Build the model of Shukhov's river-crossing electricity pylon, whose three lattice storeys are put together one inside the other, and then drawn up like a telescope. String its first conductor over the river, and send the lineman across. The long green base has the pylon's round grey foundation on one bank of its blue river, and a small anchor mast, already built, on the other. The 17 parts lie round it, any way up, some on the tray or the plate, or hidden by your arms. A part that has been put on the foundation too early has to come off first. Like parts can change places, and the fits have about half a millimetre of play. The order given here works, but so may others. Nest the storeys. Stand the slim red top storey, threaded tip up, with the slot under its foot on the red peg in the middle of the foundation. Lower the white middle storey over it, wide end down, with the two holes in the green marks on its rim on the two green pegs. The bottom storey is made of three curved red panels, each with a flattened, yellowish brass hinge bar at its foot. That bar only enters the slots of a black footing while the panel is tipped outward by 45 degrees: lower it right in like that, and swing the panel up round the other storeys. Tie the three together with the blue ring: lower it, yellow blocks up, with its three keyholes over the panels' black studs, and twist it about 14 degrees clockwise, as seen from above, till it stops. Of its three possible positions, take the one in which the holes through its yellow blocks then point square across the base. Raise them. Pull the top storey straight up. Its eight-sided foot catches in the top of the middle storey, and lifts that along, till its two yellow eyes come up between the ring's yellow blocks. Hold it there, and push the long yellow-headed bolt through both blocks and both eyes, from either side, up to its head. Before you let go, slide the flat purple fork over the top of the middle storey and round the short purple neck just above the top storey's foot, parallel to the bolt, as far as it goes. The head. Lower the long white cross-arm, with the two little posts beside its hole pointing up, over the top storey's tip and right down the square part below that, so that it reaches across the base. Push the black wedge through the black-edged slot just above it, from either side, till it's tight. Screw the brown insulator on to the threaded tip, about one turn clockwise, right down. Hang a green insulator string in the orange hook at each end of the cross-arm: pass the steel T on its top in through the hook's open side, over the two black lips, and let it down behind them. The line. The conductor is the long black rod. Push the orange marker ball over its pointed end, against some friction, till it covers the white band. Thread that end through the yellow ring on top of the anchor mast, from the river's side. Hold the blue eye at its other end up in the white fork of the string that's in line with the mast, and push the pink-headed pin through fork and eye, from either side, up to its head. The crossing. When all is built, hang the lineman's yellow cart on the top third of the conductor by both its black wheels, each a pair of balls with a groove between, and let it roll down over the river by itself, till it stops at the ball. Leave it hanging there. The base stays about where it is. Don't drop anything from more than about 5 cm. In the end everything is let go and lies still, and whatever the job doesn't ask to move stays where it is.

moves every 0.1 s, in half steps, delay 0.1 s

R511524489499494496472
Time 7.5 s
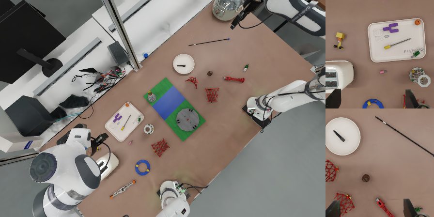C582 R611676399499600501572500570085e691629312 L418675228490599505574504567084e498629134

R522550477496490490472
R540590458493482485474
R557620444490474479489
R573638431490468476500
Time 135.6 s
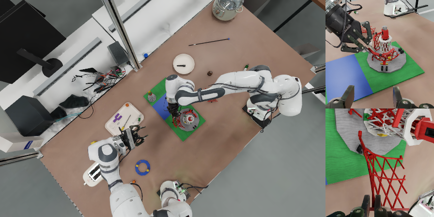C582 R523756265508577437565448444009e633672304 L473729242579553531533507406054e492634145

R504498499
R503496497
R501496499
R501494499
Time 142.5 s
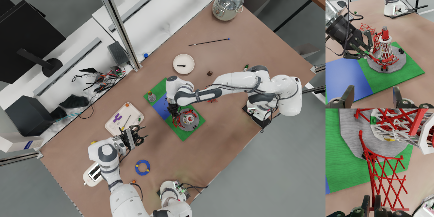C582 R523763266507577436565448445009e632674305 L473729242579553532533507406054e492633145

R504504501
R513500501499500510492
R523494502496500521492
R537490505493500530492
R555484509493500533491
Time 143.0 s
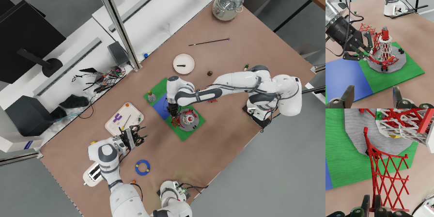C582 R521764266500576435569453445009e634670305 L473729242579553532533507406054e492633145

R567480512493500533491
R575480512496498533491
R575482512496498533491
R575486512498498531491
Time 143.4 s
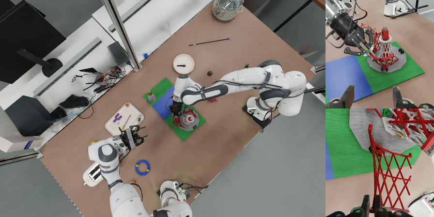C582 R525763267485572432577465447009e640660307 L473729242579553532533507406054e492633145

R565490510497498520491
R562494510497498517491
R558496509497498514491
R557498508497498517491
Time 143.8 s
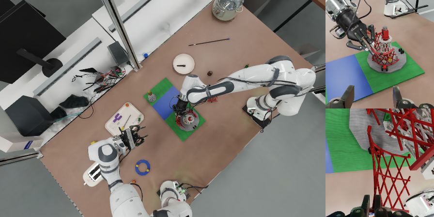C582 R530762268475568431581475447009e646653308 L473729242579553532533507406054e492633145

R550498506497498511491
R550500506499498510491
R548500505497498511491
R548502505497498514491
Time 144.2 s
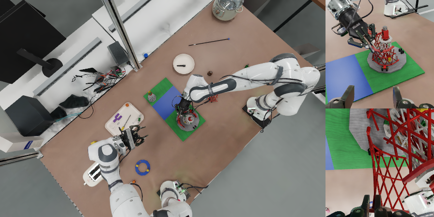C582 R533761268470564430583481447009e649650310 L473729242579553532533507406054e492633145

R545502502497498511491
R540502502500498506492
R534502499
R530500498
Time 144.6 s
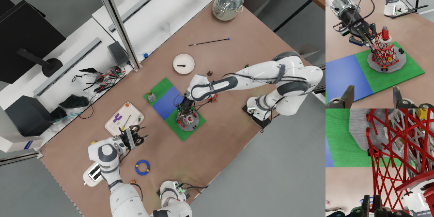C582 R535762269466562429584486447009e651649310 L473729242579553532533507406054e492633145

R527500498
R524500498
R524500498
R523500497
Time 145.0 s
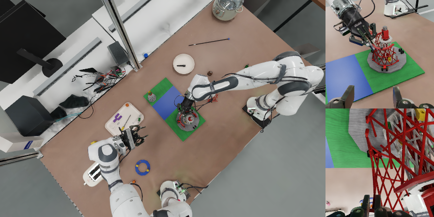C582 R535762269466562429584486447009e651649310 L473729242579553532533507406054e492633145

R523500497
R516500498499498499514
R508500500500498500514
R508500500500498500514
R504494499
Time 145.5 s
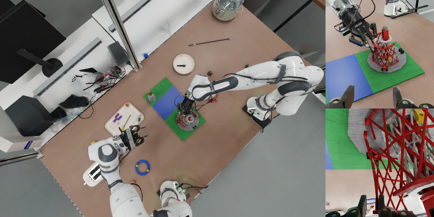C582 R536763269466563430584486447020e651649310 L473729242579553532533507406054e492633145

R497484497
R494478497
R500480497
R508482500
R516484501
R525486502
